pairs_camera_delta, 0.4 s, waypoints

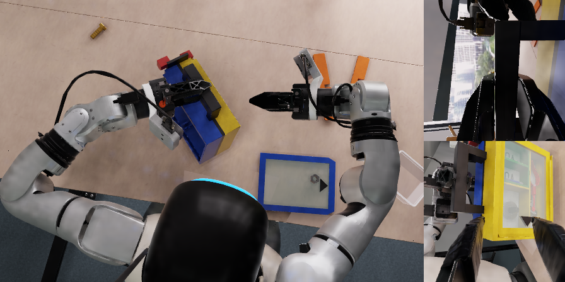R 85 -70 803, -95 -3 31, 31 1 95, 44. L -13 -91 773, 94 -26 22, -13 33 94, 16. Camera 920, 0 -18 -98

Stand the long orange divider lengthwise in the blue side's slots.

R: position x=+60 y=+7 z=+28 rotation rx=+9.9 ry=+23.3 rz=+0.6 grip=+1 | L: position x=+12 y=-36 z=+16 rotation rx=-20.4 ry=-15.5 rz=-11.6 grip=-16
